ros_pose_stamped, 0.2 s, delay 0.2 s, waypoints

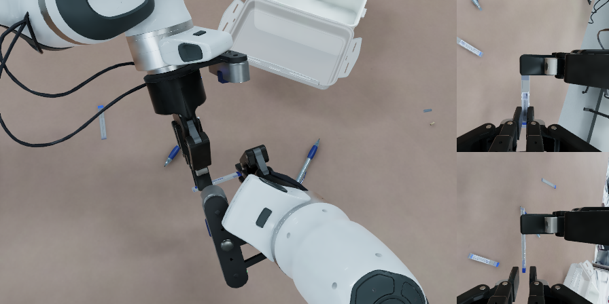R 267 -37 167, 65 29 -71, 66 24 71, 17. L 253 29 171, -67 -24 -70, -64 -29 71, 10. Camera 0 -3 799, 43 -1 -90, 0 -100 1
right_pose: {position: {x: 0.2668, y: -0.0369, z: 0.1668}, orientation: {x: 0.521, y: 0.762, z: 0.326, w: 0.202}}
right_gripper: {position: 0.0168}
left_pose: {position: {x: 0.2534, y: 0.0286, z: 0.1707}, orientation: {x: 0.769, y: -0.510, z: -0.229, w: 0.309}}
left_gripper: {position: 0.0098}

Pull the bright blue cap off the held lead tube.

right_pose: {position: {x: 0.2657, y: -0.0375, z: 0.1676}, orientation: {x: 0.521, y: 0.763, z: 0.327, w: 0.199}}
right_gripper: {position: 0.0163}
left_pose: {position: {x: 0.2536, y: 0.0292, z: 0.1706}, orientation: {x: 0.771, y: -0.511, z: -0.226, w: 0.305}}
left_gripper: {position: 0.0083}
